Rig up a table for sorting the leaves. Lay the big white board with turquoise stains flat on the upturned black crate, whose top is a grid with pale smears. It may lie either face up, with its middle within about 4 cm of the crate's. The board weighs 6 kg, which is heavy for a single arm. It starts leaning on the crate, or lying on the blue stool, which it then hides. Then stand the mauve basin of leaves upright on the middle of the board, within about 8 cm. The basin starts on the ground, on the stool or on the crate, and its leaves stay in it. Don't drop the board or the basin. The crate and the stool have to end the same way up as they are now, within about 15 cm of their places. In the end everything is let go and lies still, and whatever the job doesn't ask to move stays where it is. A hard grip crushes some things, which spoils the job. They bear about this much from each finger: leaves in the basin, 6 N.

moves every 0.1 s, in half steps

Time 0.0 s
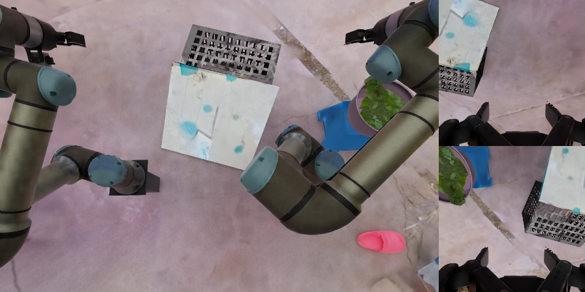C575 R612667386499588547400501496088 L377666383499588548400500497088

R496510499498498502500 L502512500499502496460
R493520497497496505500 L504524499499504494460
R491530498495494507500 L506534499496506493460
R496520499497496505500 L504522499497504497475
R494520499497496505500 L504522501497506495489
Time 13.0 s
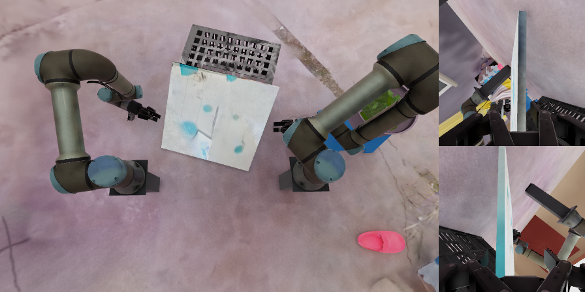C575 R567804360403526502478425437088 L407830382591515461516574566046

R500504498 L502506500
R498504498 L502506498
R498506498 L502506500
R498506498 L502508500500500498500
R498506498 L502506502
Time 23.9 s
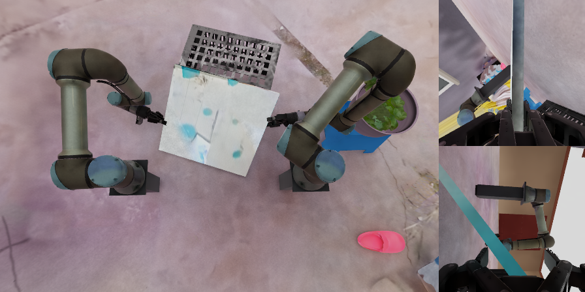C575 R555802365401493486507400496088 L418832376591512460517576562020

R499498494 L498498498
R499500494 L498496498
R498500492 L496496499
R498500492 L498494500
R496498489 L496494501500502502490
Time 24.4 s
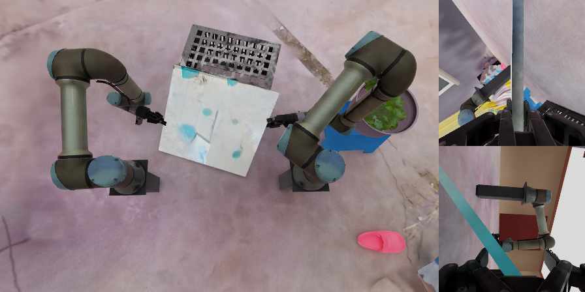C575 R555802364401494486507400496088 L418832376591513459517576562020

R494500489 L496494501
R493500487 L496494501
R493504487 L496492501498500500490
R493504485 L494492501498502502490
R490506484 L492490502
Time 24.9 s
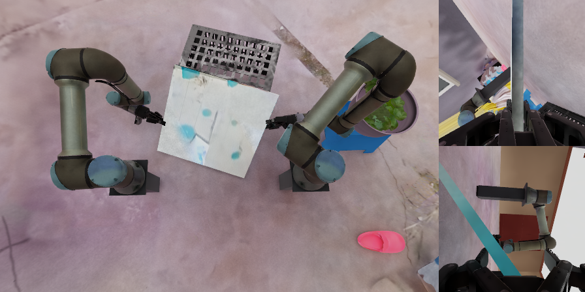C575 R554803362401494486507400496088 L416832375590514458517577562020

R490504482 L492492502498502502490
R490506482 L492490502
R490506482 L492492500497502503490
R490506482 L492490502
R490506482 L492490502498502502490
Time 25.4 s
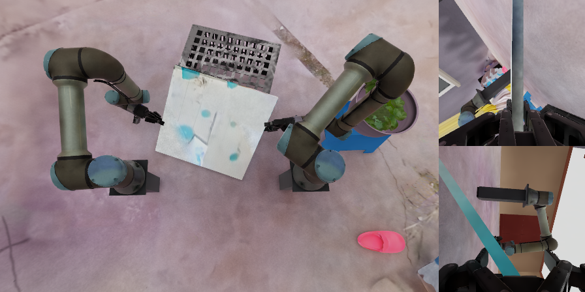C575 R552805359401494486507400496088 L415831375589514456517578560020

R493502485 L495492503
R493502487 L495492503498502502490
R493502487 L495494503
R491502486 L494492501
R491502488 L495494503500502502490
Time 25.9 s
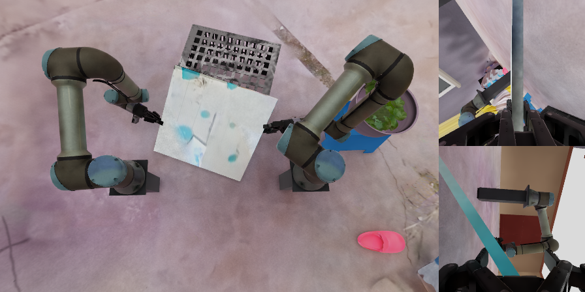C575 R550806357401494486507400495088 L413830375588515455516579559019

R493502487 L497492503
R493502487 L497494503
R494502489 L497494503498500500490
R494500489 L497494503
R494500489 L497494503
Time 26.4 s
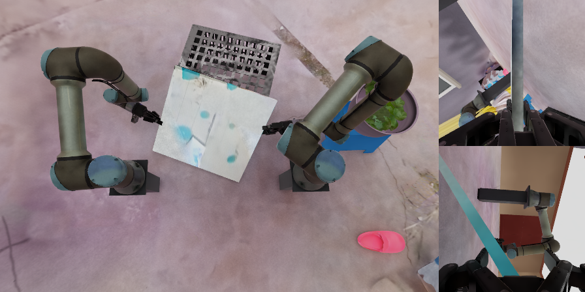C575 R549807355401494486507400495088 L413829375588515454516580558019

R494500489 L497494503
R494500491 L497494503500502502490
R496500491 L497494503
R496498493 L498496502
R496498493 L498496502
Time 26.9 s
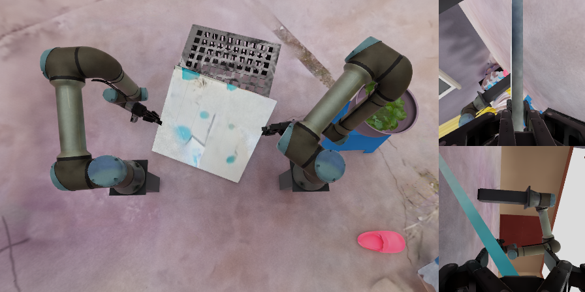C575 R549808354401494486507400496088 L412829375587516454516580558019

R496500493 L498494502
R494500491 L498494502
R494500491 L498494502
R494498491 L498494502498500500490
R496498493 L498494502
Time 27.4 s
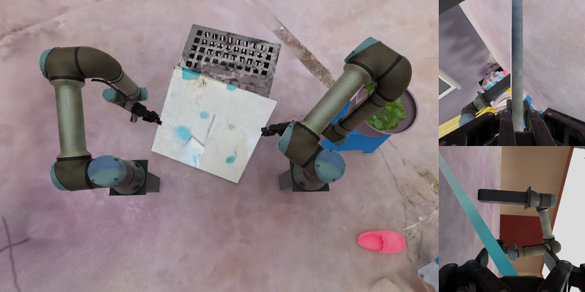C575 R548808353401494486507400495088 L412829375587516453516580558019

R496498493 L498494502
R496498493 L498496502
R496498491 L497496503
R496498493 L498496502
R497498495 L498496502
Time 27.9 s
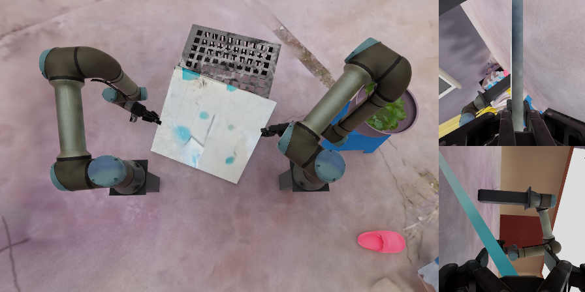C575 R548808353401494486507400495088 L411828375587516453516580557019

R497498497
R497498497
R497498497
R497496497
R497496497
R497498497
R497498495 L498496502500502502490
R494500493 L498496502
R494502489 L497496503
R491502486 L496494501
R488504482 L492494502498502502490
